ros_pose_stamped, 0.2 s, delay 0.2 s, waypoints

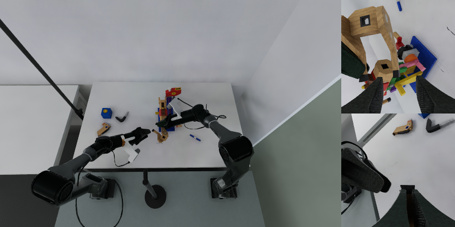R 277 7 176, -1 85 -53, 75 -35 -57, 10. L 236 77 152, 47 -74 -47, -21 43 -88, 39. Camera -120 -36 980, 50 -1 -87, 0 -100 1
right_pose: {position: {x: 0.2772, y: 0.0072, z: 0.1761}, orientation: {x: -0.797, y: -0.360, z: -0.197, w: 0.444}}
right_gripper: {position: 0.0103}
left_pose: {position: {x: 0.2364, y: 0.0773, z: 0.1521}, orientation: {x: -0.218, y: 0.830, z: -0.489, w: 0.156}}
left_gripper: {position: 0.0393}

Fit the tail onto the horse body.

right_pose: {position: {x: 0.2812, y: -0.0121, z: 0.1632}, orientation: {x: -0.852, y: -0.202, z: -0.129, w: 0.465}}
right_gripper: {position: 0.0000}
left_pose: {position: {x: 0.2735, y: 0.1209, z: 0.1062}, orientation: {x: -0.289, y: 0.858, z: -0.358, w: 0.230}}
left_gripper: {position: 0.0389}
